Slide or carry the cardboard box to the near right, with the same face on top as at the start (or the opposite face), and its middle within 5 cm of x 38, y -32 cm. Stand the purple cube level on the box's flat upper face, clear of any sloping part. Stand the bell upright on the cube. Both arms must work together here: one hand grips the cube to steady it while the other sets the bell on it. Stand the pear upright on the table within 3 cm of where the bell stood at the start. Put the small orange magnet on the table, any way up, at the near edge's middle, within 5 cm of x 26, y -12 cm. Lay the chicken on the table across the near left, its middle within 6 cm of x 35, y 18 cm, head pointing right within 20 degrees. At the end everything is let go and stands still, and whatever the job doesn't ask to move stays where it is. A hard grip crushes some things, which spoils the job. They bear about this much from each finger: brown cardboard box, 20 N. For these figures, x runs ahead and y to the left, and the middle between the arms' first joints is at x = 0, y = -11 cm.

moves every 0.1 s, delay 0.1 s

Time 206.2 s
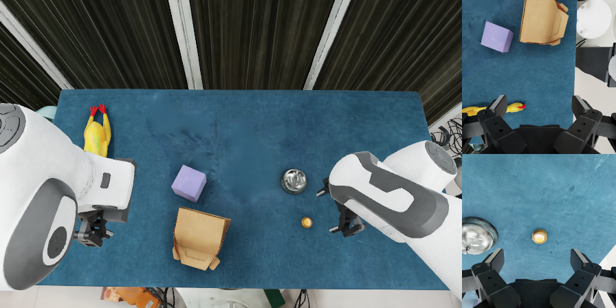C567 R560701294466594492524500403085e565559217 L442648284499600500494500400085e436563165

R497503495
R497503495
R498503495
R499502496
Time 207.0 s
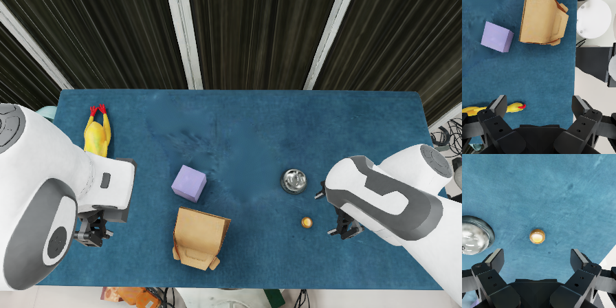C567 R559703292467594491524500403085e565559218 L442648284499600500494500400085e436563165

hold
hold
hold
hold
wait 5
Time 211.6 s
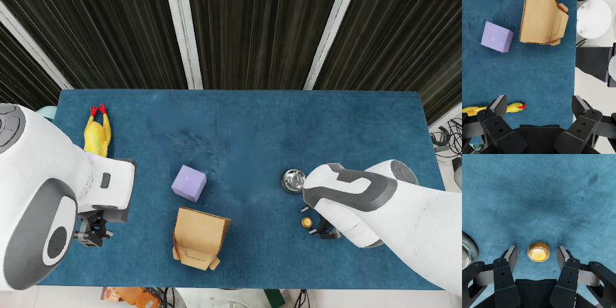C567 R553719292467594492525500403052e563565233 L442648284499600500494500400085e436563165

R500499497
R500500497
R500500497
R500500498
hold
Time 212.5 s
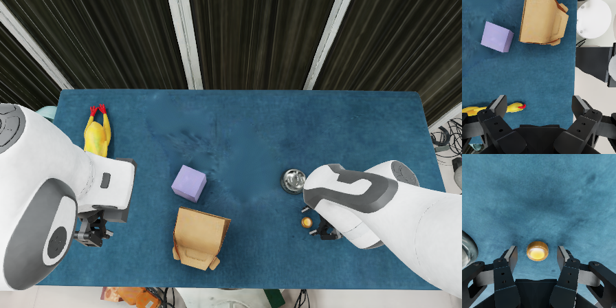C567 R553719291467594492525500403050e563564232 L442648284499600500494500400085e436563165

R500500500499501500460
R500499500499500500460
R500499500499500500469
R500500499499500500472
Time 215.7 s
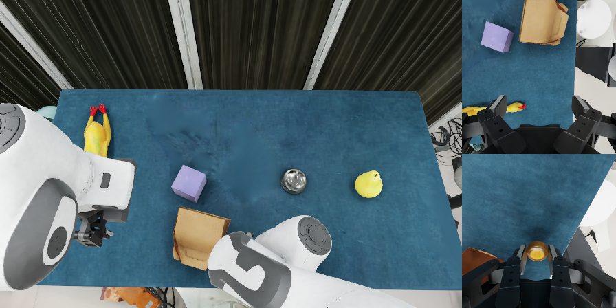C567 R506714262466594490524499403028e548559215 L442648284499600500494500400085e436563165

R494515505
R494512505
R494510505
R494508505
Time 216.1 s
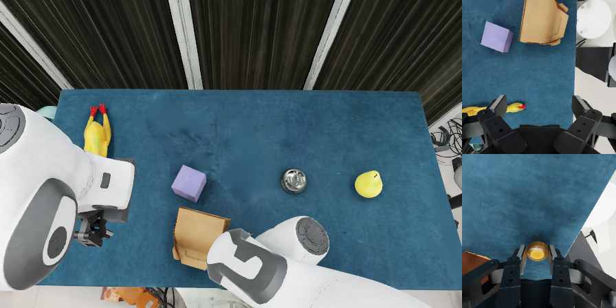C567 R505716262466594490524499403028e547560218 L442648284499600500494500400085e436563165

R495507505
R495507505
R495507503
R496505502
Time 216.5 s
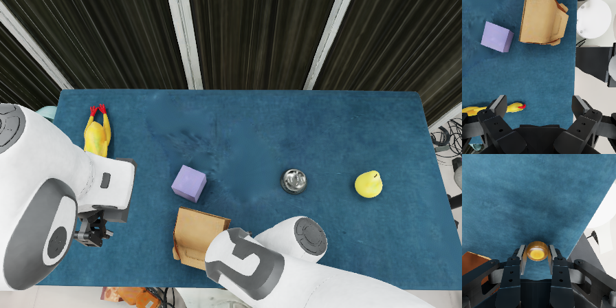C567 R505717263466594491524500403028e547561220 L442648284499600500494500400085e436563165

R498503501
hold
hold
R501498501
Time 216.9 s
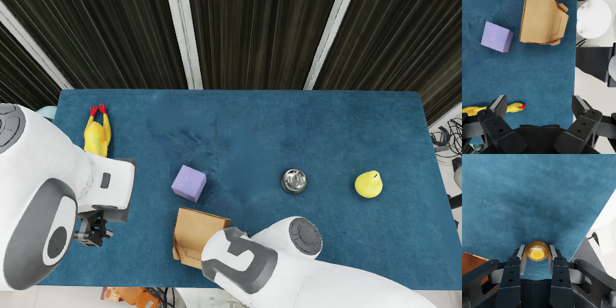C567 R504719263467594491525500403028e545562222 L442648284499600500494500400085e436563165

R501498500
R501498500
R501498500
R501498500
R501498500
R501498500
R501498500
R501498500
R501498500
R501498500
hold
R502500499
R502500498
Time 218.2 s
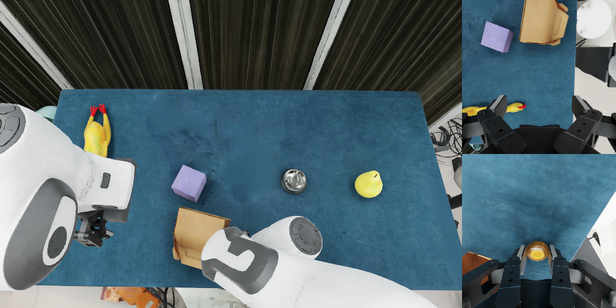C567 R504718264467594492525500403028e546562222 L442648284499600500494500400085e436563165

R501500498
R501500498
R501500498
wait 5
R499500500500500500524 L503510502500501498460
R499500499500500500524 L507519503499501495460
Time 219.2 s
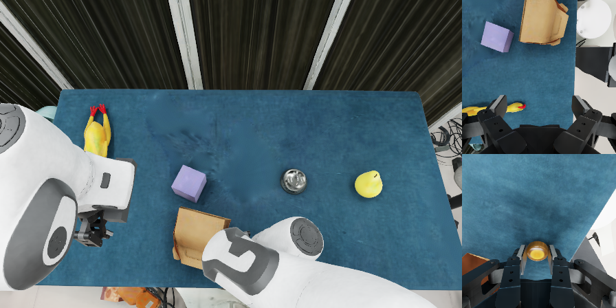C567 R504718264467594492525500403028e546562221 L442648284499600500494500400083e436563166

R499500499500500500524 L510530505499502493460
R499499499500500500517 L514537507499503490460
R503488500500500500509 L516543509499503489465
R507477501 L517545510499504488475
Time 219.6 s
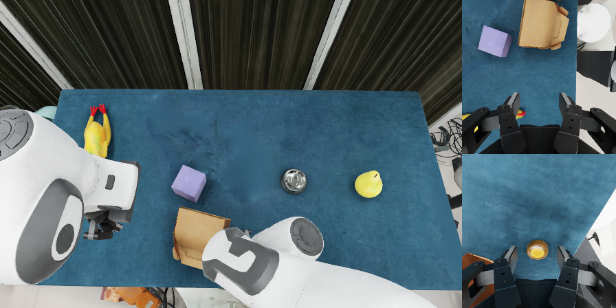C567 R504718263467594492525500403052e546561220 L444654285504600499493499400047e435562169

R510464505500502500500 L516542509500503489484
R513454507500505500500 L515538509500503489494
R515449508501507500500 L514534508500503490500
R511450512501514501500 L514536508500503490500
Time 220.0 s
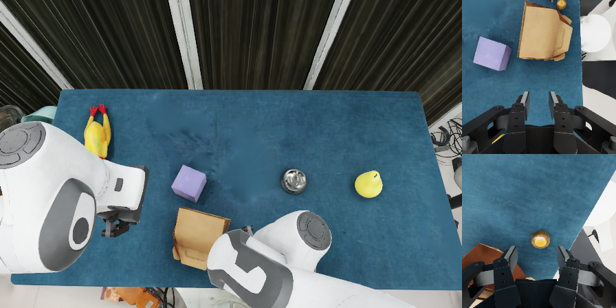C567 R505710265466594492523500403052e550558211 L448666286514599497490498401027e433559177

R506452515501521502500 L515540509500503489500
R500459517501525503500 L515544509500503490500
R497466517500526503500 L513546509500503491500
R498478512499519502500 L509536507500502493500
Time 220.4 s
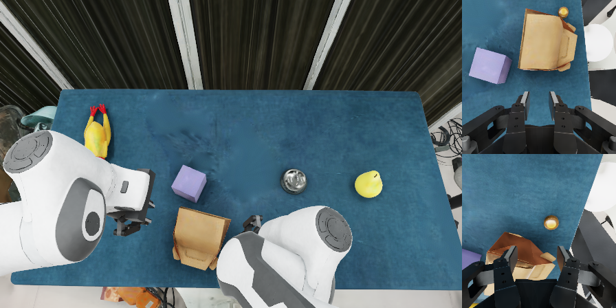C567 R505696270462592501504502400052e555556196 L452676288523597496487499401027e432557187

R496485511499519503500 L507533506500501495500
R494490511499518503500 L505528506501501496500
R493492511499518503500 L505526506502501496500
R495495510500514502500 L504520505502501497500
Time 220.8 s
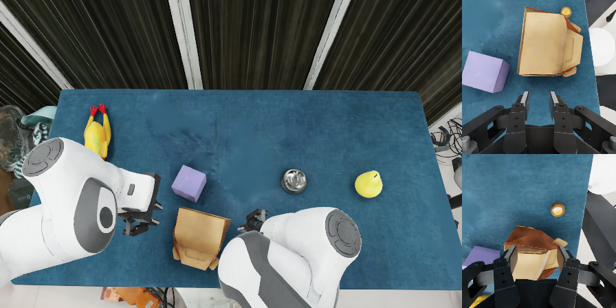C567 R504691273458591507486501401052e556556191 L454685289527596494486498401027e433556196

R495501510500511501500 L502518504
R495506510501509501500 L502516503
R495509510501508500500 L502515503
R494513510501507499500 L501514503
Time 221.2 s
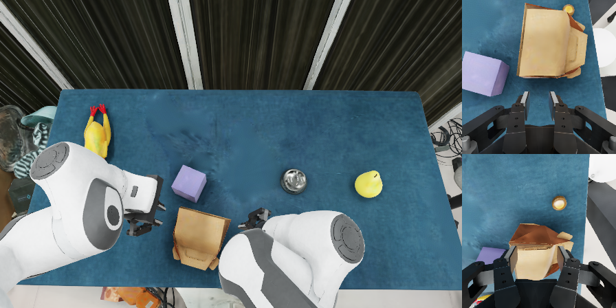C567 R504690275456589511476500403052e556556191 L455690290529596494485499401027e434555201

R494515510500505499500 L501514503501500498500
R494516511500505499500 L501514502
R494516512500505499500 L500514503
R495514511501504499500 L500511503
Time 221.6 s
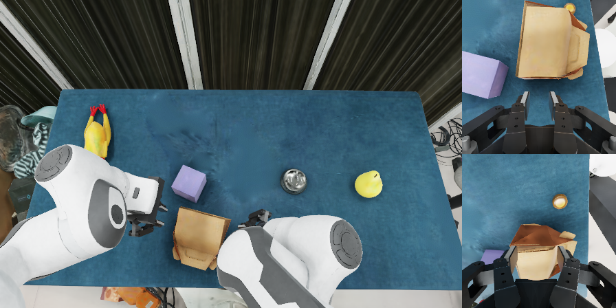C567 R503692275455589513471499404052e556556193 L455693290530595494485499401027e434556204

R495511510 L500508503
R496509509 L500505504
R496507509 L500503504
R496506508 L500503504
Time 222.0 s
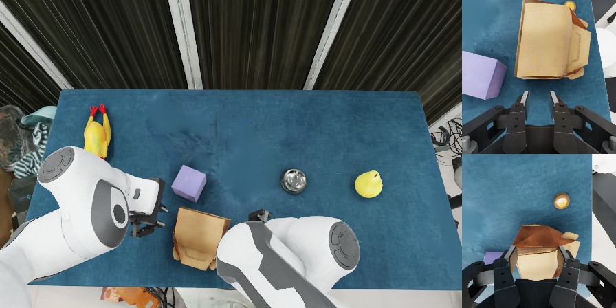C567 R503693276455588514469499405052e555556196 L455694289530595494485498401027e435556206

R497506508 L500503503
R497506506 L500503502
R497505504
R498504502
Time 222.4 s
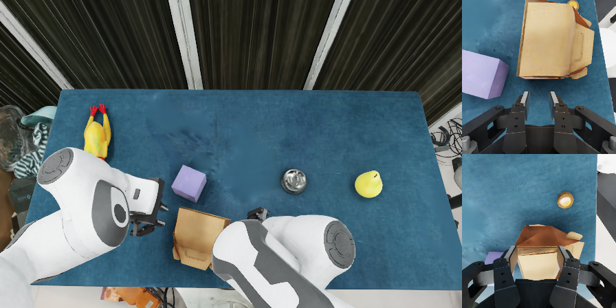C567 R502694277456589515468500405052e554556198 L455695290530595495485500401027e435556207

R499501501
hold
R501498500
R501498500
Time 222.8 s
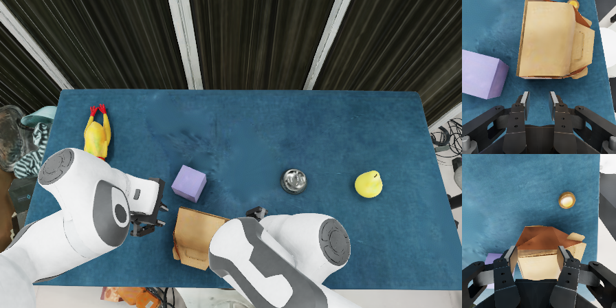C567 R502695278457589515468500405052e553556201 L455695290530595495485500401027e435556208

R501498499
R501498499
R501498499
R501498499
R501498499
R501498499
R501498499
R501498499
R501499499
R502500498
R502501498
R502501498
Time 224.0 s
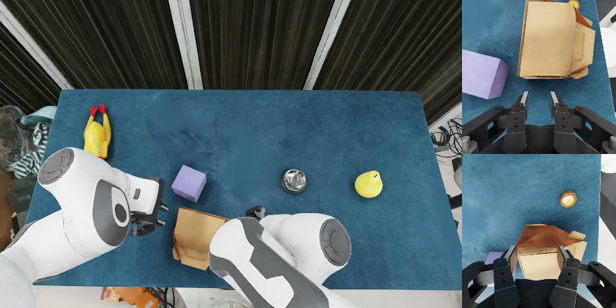C567 R502695278457589515468501405052e553556200 L455695291530595495485500401027e435556208

R501500498
hold
hold
hold
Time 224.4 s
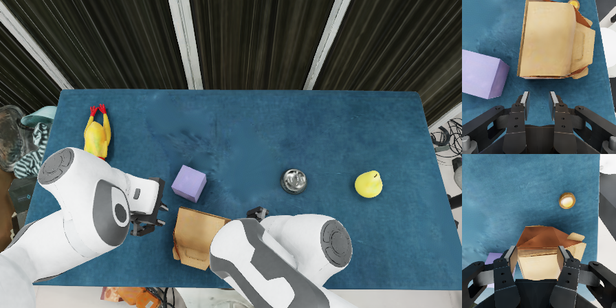C567 R502695278457589515468501405052e553556200 L455695291530595495485500401027e435556208

hold
hold
R499503500499500500475 L501502499
R499506500499500500475 L501505499
R498509500499500500478 L502508499
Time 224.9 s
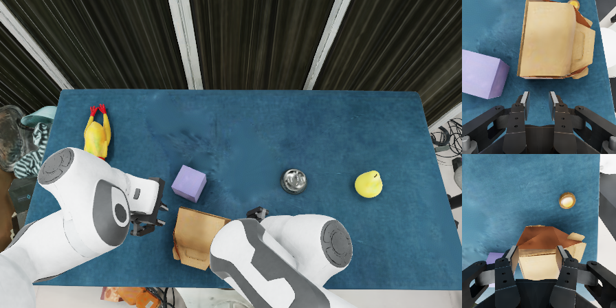C567 R502695278457589515468501405044e553556200 L455695291530595495485500401027e435556208

R498512500499499500487 L502511499
R497515501 L502513499
R497514501 L500512499
R496515503 L500512500
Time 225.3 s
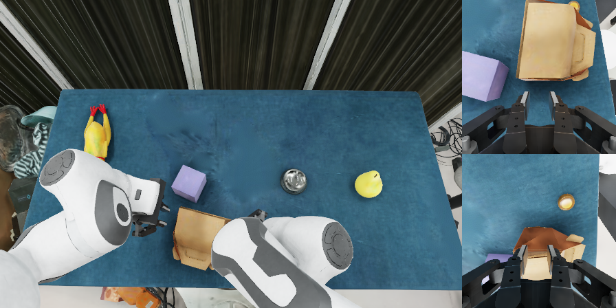C567 R502696277456589515468500405027e553556201 L456697290531595495485500401027e435556209

R495515505 L500513500
R494515506 L500513500
R494516507 L500514500
R494517508 L500515500
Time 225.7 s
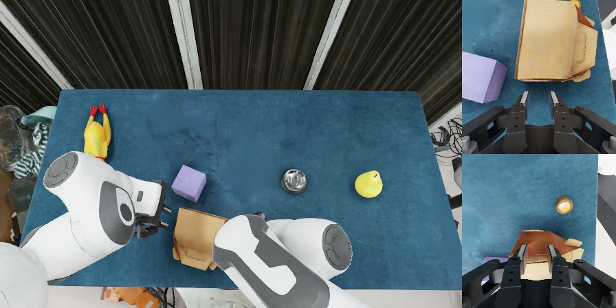C567 R502698276456589514469499405027e552556203 L456699290532595495486500401027e436556211

R495518508 L500515500
R495518509 L500515500
R496516508 L500512501
R496516508 L500512501
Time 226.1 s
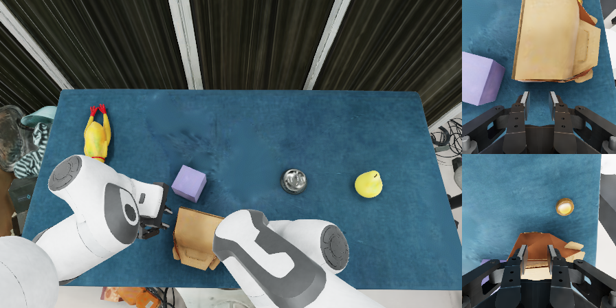C567 R502701276455588514469499405027e551557207 L457702290532595495486499401027e437557214

R496516508 L500512502
R496517508 L500513502
R496518508 L500514502
R496519508 L501514502
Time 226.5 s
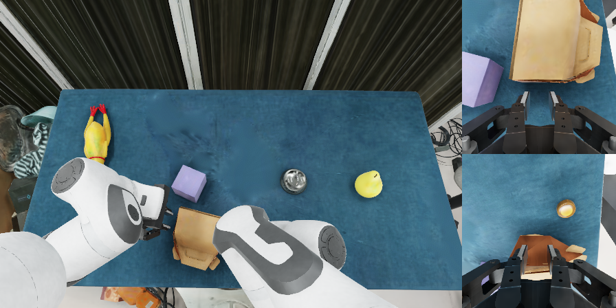C567 R501703276455588514469499405027e550558210 L457704289532595495486500401027e438557217

R496519508 L501515502
R496519508 L501515503
R497517508 L501512503
R497517508 L501512503
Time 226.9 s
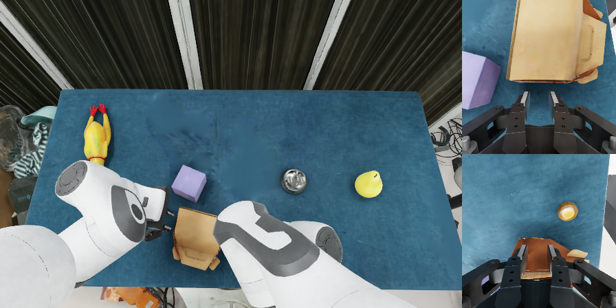C567 R501706276455588514469499405027e549559214 L457707289532595495486500401027e440558219

R498517508 L501512503
R498518508 L502513502
R498519508 L502514502
R498520508 L501515502
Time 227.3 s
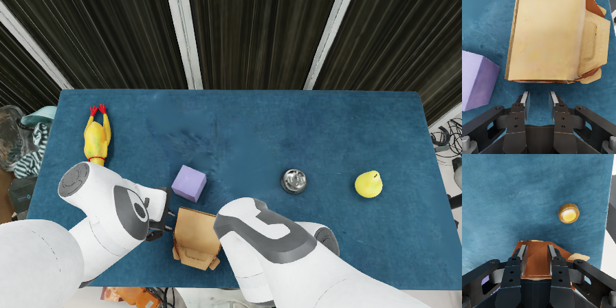C567 R500708277455588514469499405027e548560217 L457709289532595495486500401027e441558222

R499517508 L501513502
R500515508 L500510502
R500512508 L501507503
R501510509 L501505503
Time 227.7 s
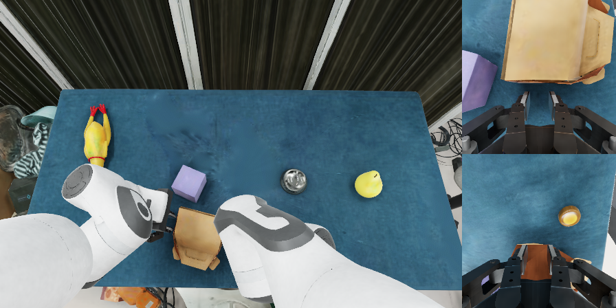C567 R500710276455588514469499405027e547561219 L457711289532595495486499401027e442559224

R501509508 L501504503
R501509508 L501504502
R500509507 L501504501
R499507504 L500503500
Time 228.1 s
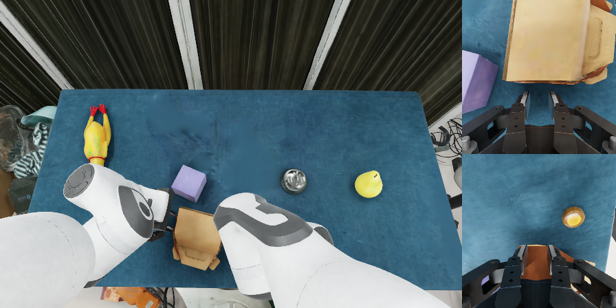C567 R500711278456589514469500405027e546561221 L458712290531595495485500401027e442559225

R499505502 L500502500
hold
hold
R500497499
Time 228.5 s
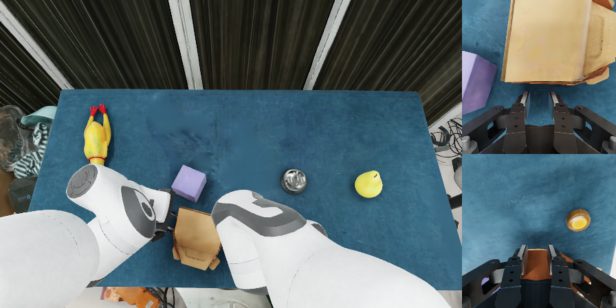C567 R500714279457589514469499405027e545563224 L458713290530595495485500401027e443560226

R500497499
R501497499
R501497500
R501497500
R501497500
R501497499
R501497499
R501497499
R501498498
R501499498
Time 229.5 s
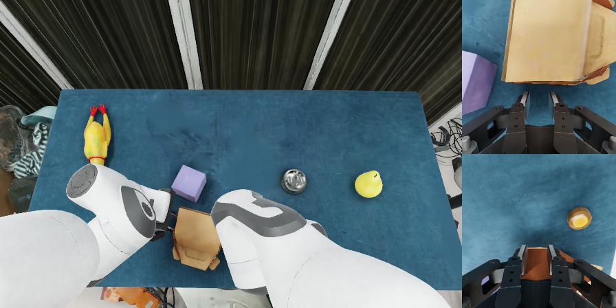C567 R500713279457589514468500405027e545563224 L458713290530595495485500401027e443560226

R501500497
R501501497
R500501498
hold
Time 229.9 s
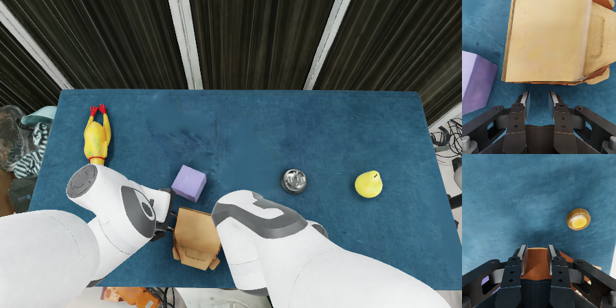C567 R500713279457589514468500405027e545562223 L458713290530595495485500401027e443560226

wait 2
R496500501 L502499499
R493500501 L505499498
R489500502 L508499498
R486500504 L511499497
R484500505 L513499496
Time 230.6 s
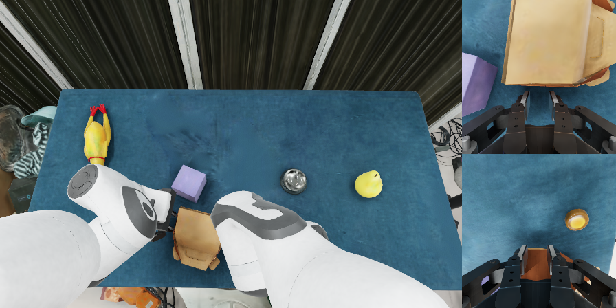C567 R499713278457589514469500405027e545562223 L459713290531595495485500401027e443560226

R483500506 L513499496
R484502507 L513499495
R485503507 L512500495
R487504507 L509499494
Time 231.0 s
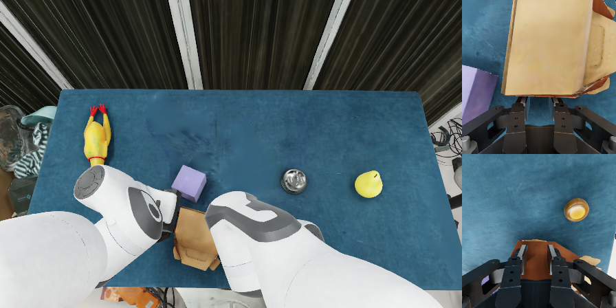C567 R497712279456589514469500405027e545562223 L462713289531595495484500401027e444560226

R488504506 L508499494
R488503505 L507498494
R488502505 L507497494
R488497505 L507491494
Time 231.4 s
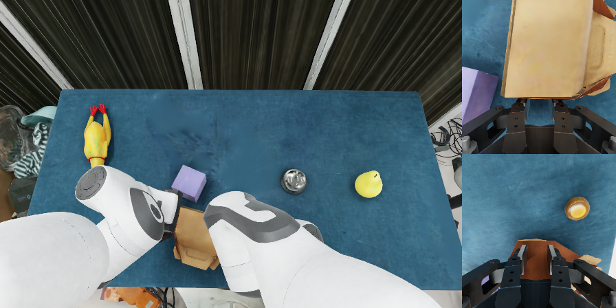C567 R496712279457589515469500405027e544562223 L462713289530595496484501401027e444560226

R488491505 L507486494
R488484505 L507479494
R488477504 L507473493
R488474502 L507472492
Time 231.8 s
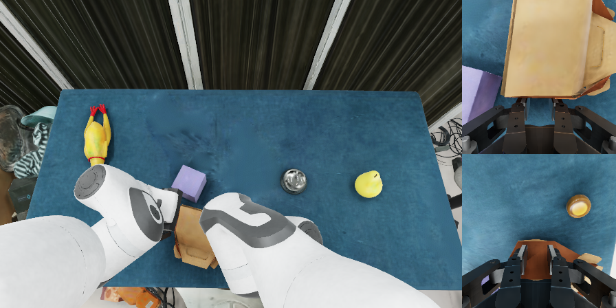C567 R496710280458590514468500405027e545562221 L462710290530595497485502401027e443559223

R488473500 L507472489
R488480498 L507479488497500498500
R488486497 L507486487496500498500
R488492497 L507492486495500499500
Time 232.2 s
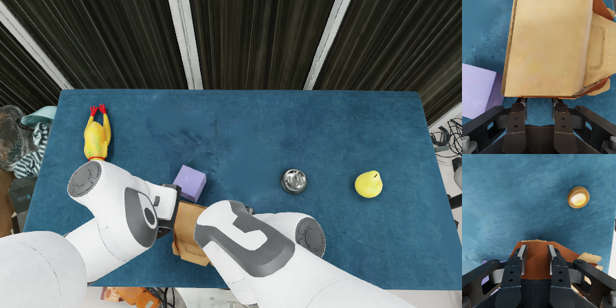C567 R496705281459590516467501406027e547560216 L462704291530596499485504401027e440557217

R488496497 L507495487495500499500
R487497498498499502500 L506496487495500499500
R487497498498499502500 L506497488495500499500
R487497499499499502500 L506496490496500499500
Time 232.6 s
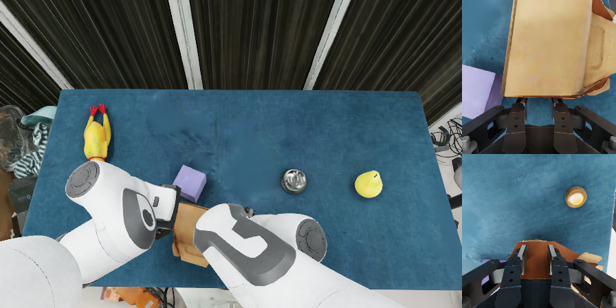C567 R497704280459590516467501406027e547559214 L462704290530595499485503401027e440557216

R488496500499498503500 L507496491496500499500
R488496501499498503500 L507496491496501499500
R488496501499498503500 L507496491497501499500
R488496501500499503500 L507497492497500499500
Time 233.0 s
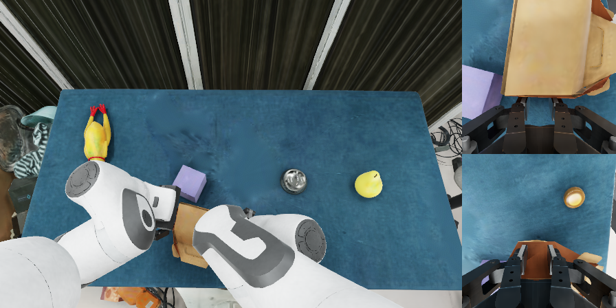C567 R496704280459590515467501406027e547559214 L462703290530595498485503401027e440557215

R488496502 L507497492497500499500
R489486502500499503500 L507487492497500499500
R490477502500498503500 L508478492497500499500
R499464503500498503500 L518465493497499499500
R509454504500497503500 L527456493497499499500
